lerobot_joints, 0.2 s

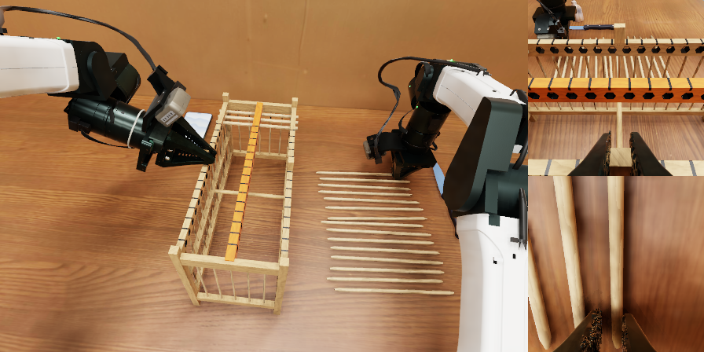R joints -7 151 135 -73 1 -101, 502 -318 13, 1 -1 -100, 100 6 1, 14. L joints -3 110 83 -62 66 89, 352 79 187, -3 -91 -41, -100 4 0, 12. Camera 23 -31 523, 66 3 -75, 7 -100 2
{"right_j1.pos": -6.8, "right_j2.pos": 151.4, "right_j3.pos": 135.1, "right_j4.pos": -73.1, "right_j5.pos": 0.7, "right_j6.pos": -101.2, "right_grip.pos": 15, "left_j1.pos": -2.7, "left_j2.pos": 110.1, "left_j3.pos": 83.0, "left_j4.pos": -61.7, "left_j5.pos": 66.2, "left_j6.pos": 88.8, "left_grip.pos": 12}

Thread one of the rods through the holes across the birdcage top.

{"right_j1.pos": -6.7, "right_j2.pos": 151.2, "right_j3.pos": 133.6, "right_j4.pos": -72.1, "right_j5.pos": 0.7, "right_j6.pos": -100.6, "right_grip.pos": 15, "left_j1.pos": -2.7, "left_j2.pos": 111.5, "left_j3.pos": 83.9, "left_j4.pos": -63.3, "left_j5.pos": 65.3, "left_j6.pos": 89.9, "left_grip.pos": 0}
